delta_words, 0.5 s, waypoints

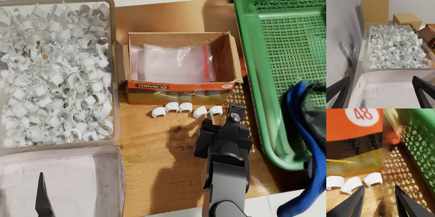R 188 689 193, 14 58 80, 99 -2 -17, 48. L -191 565 47, -11 36 93, 99 3 10, 99. Camera 709, 9 95 30, 100 -9 0

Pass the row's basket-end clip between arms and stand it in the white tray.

R right 2 down 2 away 4 tipaway 0 open 2 L right 0
